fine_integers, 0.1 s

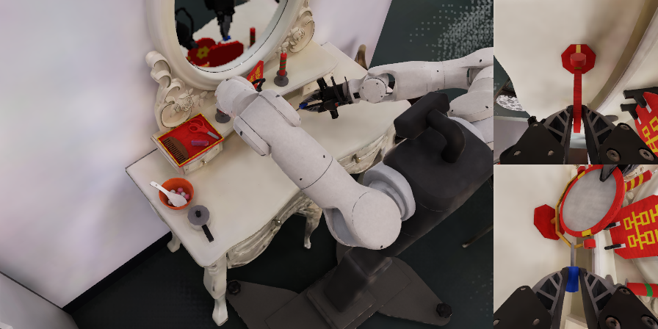R 471 -134 233, 62 53 -58, 67 2 74, 15. L 488 14 289, 7 -59 -81, 99 14 -2, 9. Camera -124 614 1357, 41 -33 -85, -63 -77 0
47111,-13413,23271,15837,20928,13281,1502,48772,1421,28859,17128,19799,-5765,890

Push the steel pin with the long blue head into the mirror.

47959,-13992,23771,15607,21090,13300,0,48765,1417,28848,17114,19810,-5760,0
